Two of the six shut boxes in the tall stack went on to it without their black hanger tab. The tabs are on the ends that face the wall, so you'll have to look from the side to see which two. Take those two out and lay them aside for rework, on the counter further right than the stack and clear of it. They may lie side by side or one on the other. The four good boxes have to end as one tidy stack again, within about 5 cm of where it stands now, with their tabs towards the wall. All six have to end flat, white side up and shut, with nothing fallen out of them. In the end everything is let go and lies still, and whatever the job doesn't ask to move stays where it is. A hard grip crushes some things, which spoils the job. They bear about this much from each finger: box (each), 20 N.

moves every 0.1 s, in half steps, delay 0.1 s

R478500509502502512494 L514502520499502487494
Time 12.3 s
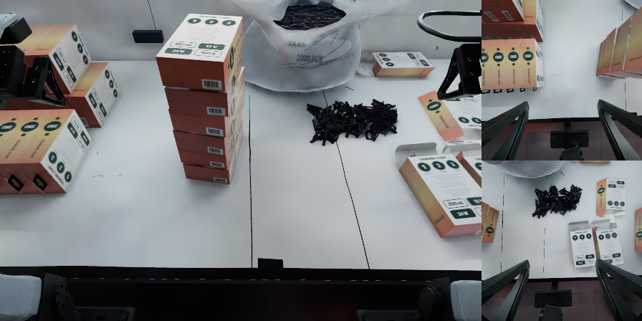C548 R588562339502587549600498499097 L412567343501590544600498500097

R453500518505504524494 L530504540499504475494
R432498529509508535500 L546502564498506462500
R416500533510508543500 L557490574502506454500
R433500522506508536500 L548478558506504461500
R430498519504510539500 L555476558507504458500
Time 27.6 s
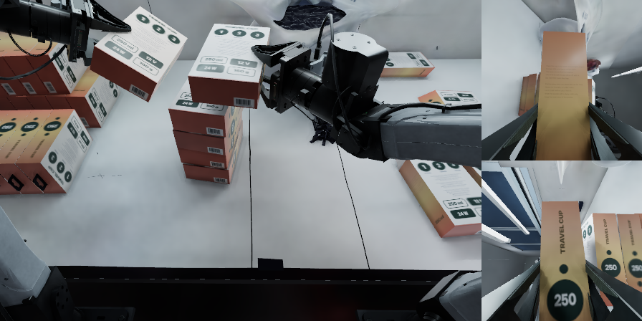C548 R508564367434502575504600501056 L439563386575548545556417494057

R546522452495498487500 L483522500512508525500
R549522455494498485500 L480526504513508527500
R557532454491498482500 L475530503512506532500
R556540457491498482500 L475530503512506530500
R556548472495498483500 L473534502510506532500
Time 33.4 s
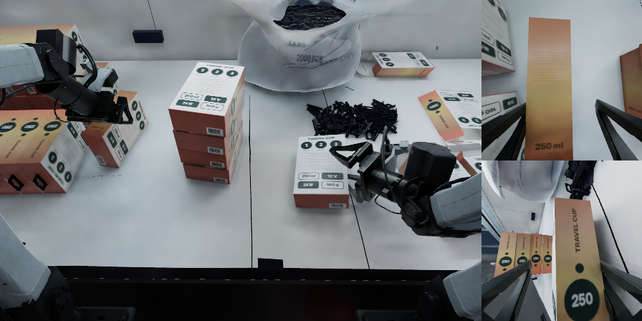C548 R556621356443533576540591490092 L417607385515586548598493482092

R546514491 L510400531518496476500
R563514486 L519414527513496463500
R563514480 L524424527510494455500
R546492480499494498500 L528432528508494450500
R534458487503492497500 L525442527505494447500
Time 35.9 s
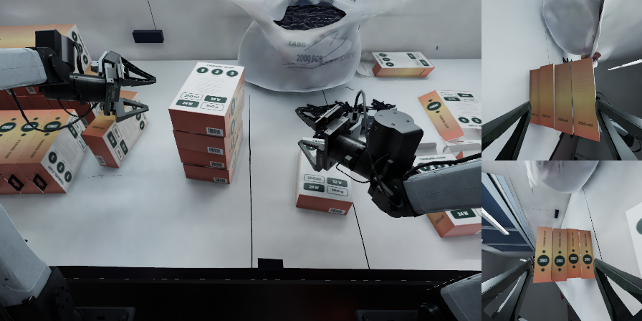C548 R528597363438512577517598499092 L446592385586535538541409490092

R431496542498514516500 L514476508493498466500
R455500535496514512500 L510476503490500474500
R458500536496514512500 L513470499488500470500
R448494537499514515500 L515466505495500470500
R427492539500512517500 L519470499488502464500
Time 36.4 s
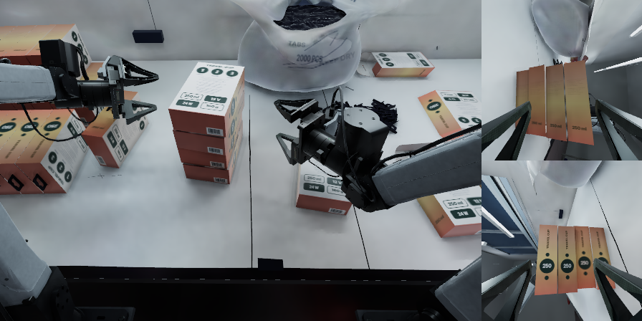C548 R516595368438506578510599501092 L449592386590522538527404490092

R453502529496512512500 L514470497485502472500
R458508529495514510500 L517472493477502468500
R458510531498514511500 L521474498481502469500
R458512529497510510500 L519480499478502470500
R470530522496510506500 L520502501468500478500
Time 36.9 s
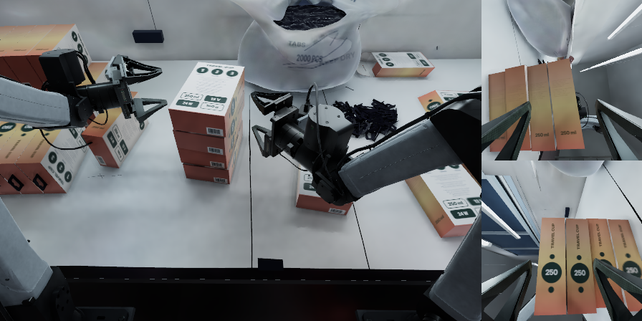C548 R504595372440500580503600502092 L455588384594505535509401490092

R480534521497510503500 L519512504470498484500
R481542518496508501500 L520506507485496489500
R484540515496508501500 L514500514493494492500
R486532514496506501500 L507502519493492494500
R485528512496506501500 L504500520497490497500
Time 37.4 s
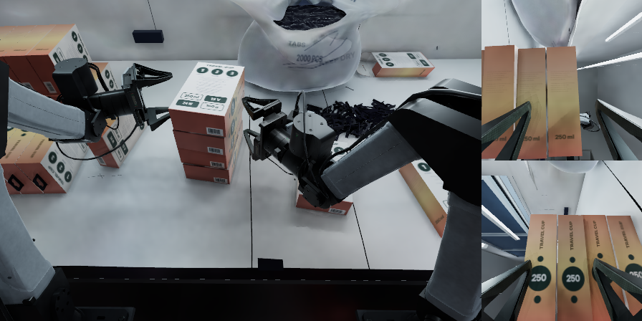C548 R501600373441500581502600502092 L461590381595502531503400500092

R487526511496506501500 L502498521501490497500
R487528511496506501500 L502496521503490497500
R487530511496506501500 L502496521503490497500
R491526510496506501500 L498498522501490497500
R495520508496506501500 L493496522501490497500
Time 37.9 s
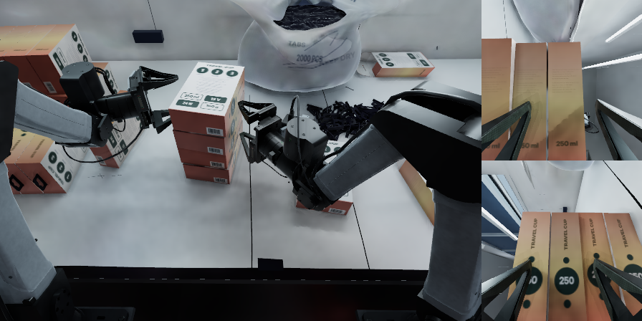C548 R499602373441500581502600501092 L464591380595502531502400502092

R497514510496506501500 L490492523504490499500
R497514510 L488492524504492499500
R497514508 L488490524506492498500
R497516508 L488490524506492500500
R498514505 L489490521504492500500
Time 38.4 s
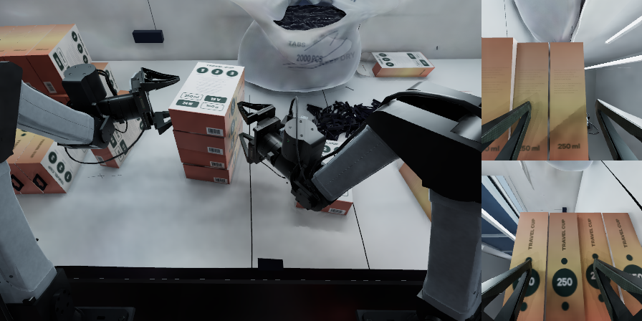C548 R498603374442500581502600501092 L464592381595502532501400502092

R500508504 L489486517504494500500
L491486514506496500500
L494486511
L496492506
L497494503
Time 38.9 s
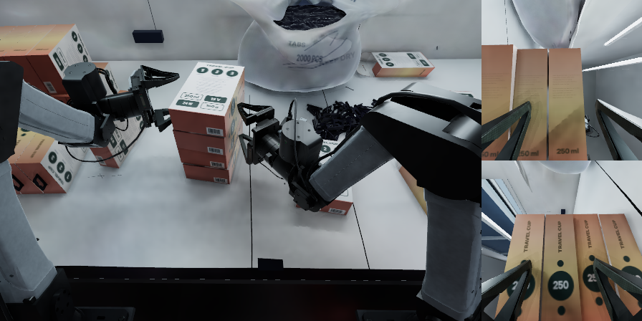C548 R498604375443501582501600500092 L464591383594501534501400501092

L498496501
hold
hold
hold
hold
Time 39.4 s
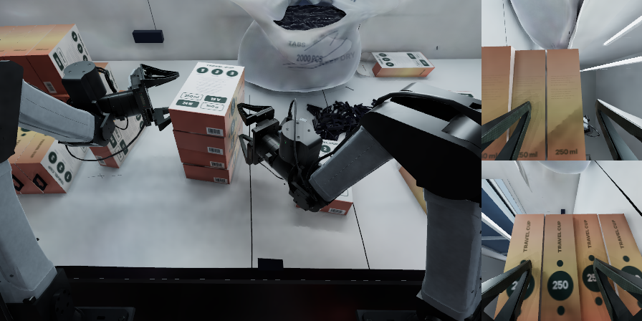C548 R498604375443501582501600500092 L464590383594501534501400500092

R496498500500498500495 L516498496500500500495
R494496500500498500495 L535496491500498500495
R496498500500498500495 L550494485500498500495
R497500499500498500495 L564492477500500500495
R497502499499498498495 L549492477500500500495
R497504499499498498495 L529494476500502500495
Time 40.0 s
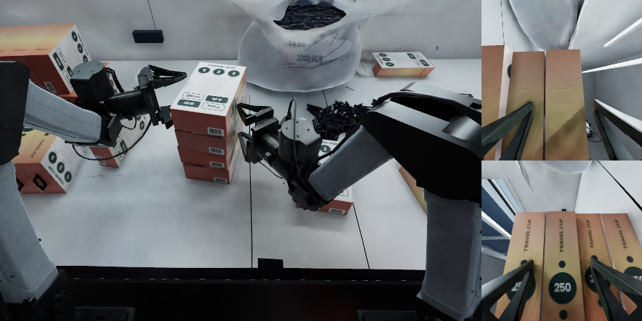C548 R498603375443500582501600500083 L469590384593501538501400500084

R497504499499498498495 L521494472500504500495
R497502499499498498495 L521492472500506500495
R499502498499500498495 L523492470500506500495
R500502500500500500495 L523490470500506500495
R500502500500500500495 L523490470500508500495
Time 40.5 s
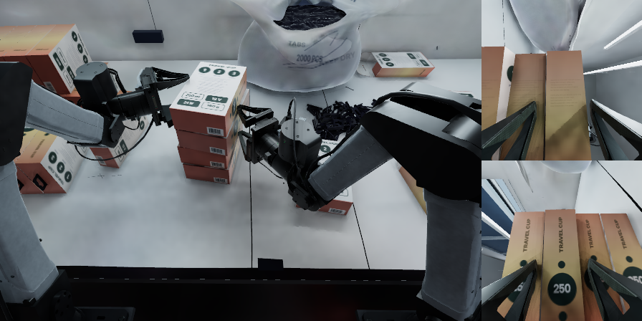C548 R498604375443501582501600500074 L469591385592501539501400500075

R500500500500500500495 L523490470500508500495
R500500500500500500495 L520490473500508500495
R500500500500500500495 L517492478500508500495
R500500500500500500495 L511496485500506500495
R500500500500500500495 L505502492500504500495
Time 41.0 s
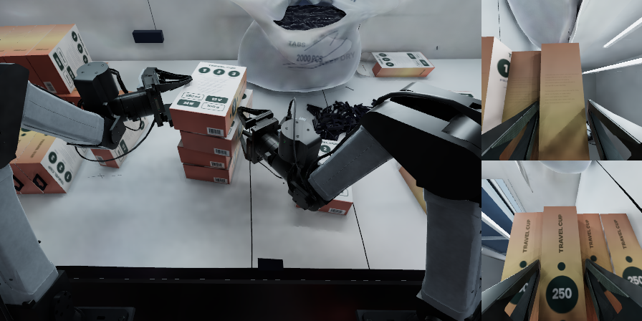C548 R498604375444501583501600500064 L471589382593501538501400500066

R500500500500500500495 L502504495498504501495
R500500500500500500495 L500502496500504500495
R504478499500500500495 L499478496500502500495
R507456497500500500495 L497454499500502500495
R507456497502500499495 L496442500503500501495
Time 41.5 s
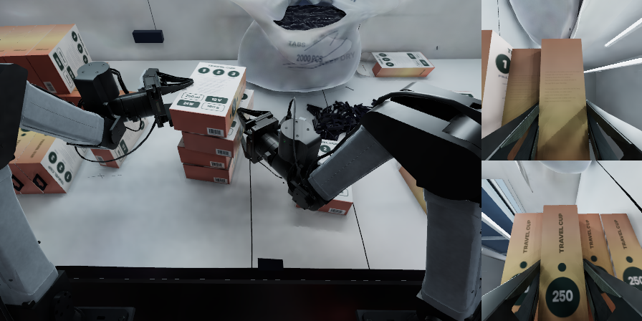C548 R498603375444503582502600498057 L471589381593503536501400504058

R507460497505500502495 L495436504508500499495
R506462498506500504500 L495434510514500499495
R506462498506498504500 L494434513516500498500
R506462498507500506507 L490434519514496499507
R506462498507498506500 L487436522514494499500
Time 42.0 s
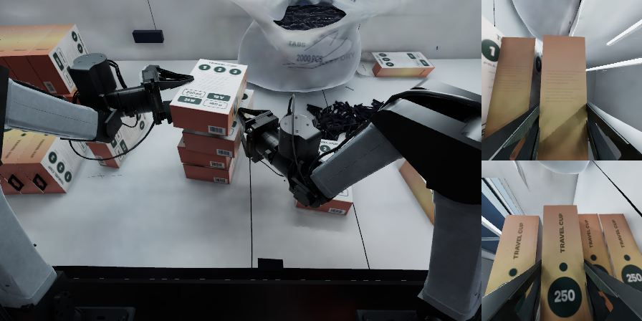C548 R498603375443504582504600497056 L472585378594504533501400507057

R506464498507500506500 L486436525514492499500
R506466498506500504500 L486436525514492499500
R504474500506502504500 L485440523514492499500
R504488500 L485444523516492498500
L485450523514492499500
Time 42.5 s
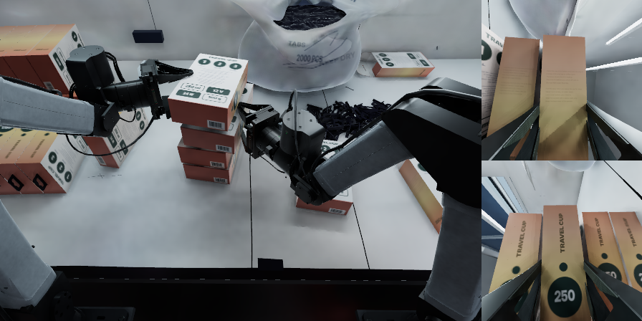C548 R498598374442501582502600500056 L473582378595503532501400507057

L484454525514492499500
L484454525514492499500
R502504499 L484454525514490499500
R500506500 L485464521513492499500
R500506500 L487478516506492500500
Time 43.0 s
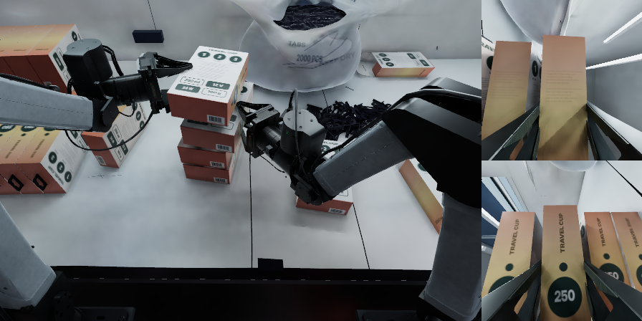C548 R498598374442500582501600501056 L473577379595501532501400502057

R500506500 L490488513504494500500
R503506501 L491496510502494499500
R503506501 L490498508
R500506500 L494500507
L497500503
